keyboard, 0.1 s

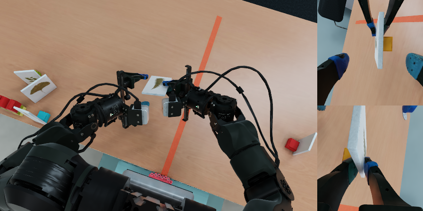R 22 762 282, -71 48 52, 0 -74 68, 5. L -37 735 256, 70 47 53, 1 74 -67, 76. Camera 915, 0 96 28, 100 0 0

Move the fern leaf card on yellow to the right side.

R> d10 s3 k1 e3 j2 x5 L> a7 r4 s3 k1 q1 z3
